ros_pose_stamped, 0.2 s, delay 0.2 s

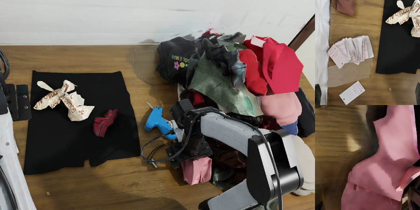R 208 -247 28, -6 -23 -97, 9 -97 23, 87. L 278 279 313, 49 0 -87, 1 -100 1, 98. Camera -102 201 872, 49 -38 -78, -28 -92 27
right_pose: {position: {x: 0.2075, y: -0.2471, z: 0.0278}, orientation: {x: 0.992, y: 0.042, z: -0.037, w: 0.116}}
right_gripper: {position: 0.0872}
left_pose: {position: {x: 0.2781, y: 0.2790, z: 0.3131}, orientation: {x: 0.968, y: 0.008, z: 0.253, w: 0.003}}
left_gripper: {position: 0.0982}

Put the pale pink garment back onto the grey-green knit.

right_pose: {position: {x: 0.2135, y: -0.2487, z: 0.0269}, orientation: {x: 0.992, y: 0.045, z: -0.027, w: 0.115}}
right_gripper: {position: 0.0158}
left_pose: {position: {x: 0.2782, y: 0.2791, z: 0.3132}, orientation: {x: 0.967, y: 0.008, z: 0.253, w: 0.003}}
